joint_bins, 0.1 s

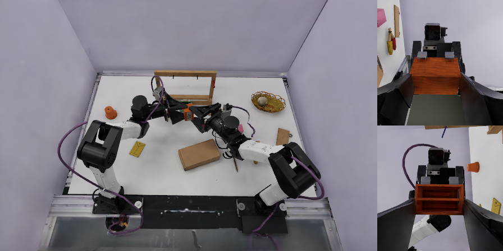R joints 33 89 36 49 -8 90, 342 -11 219, 75 66 -7, -8 -2 -100, 64. L joints -19 105 50 57 54 -95, 355 27 217, 31 -95 0, 8 2 100, 64. Camera -149 10 974, 50 0 -87, 1 -100 1

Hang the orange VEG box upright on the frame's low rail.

128 128 128 128 128 128 140 128 128 128 128 128 128 246
